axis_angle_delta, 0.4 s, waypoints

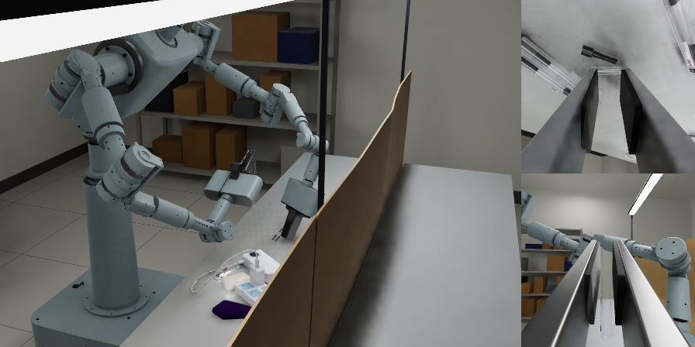R 389 -80 300, 8 88 47, 99 -10 1, 9. L 490 -16 22, -25 -32 -91, 79 -61 -1, 18. Camera 1001 -1676 867, -32 88 -34, 94 34 0

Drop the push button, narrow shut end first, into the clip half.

right position: 0.0 0.0 0.0; gripper: 0.3
left position: 0.3 -1.2 0.1; rotation: 0.64 -0.56 -0.52 10.4; gripper: 1.5
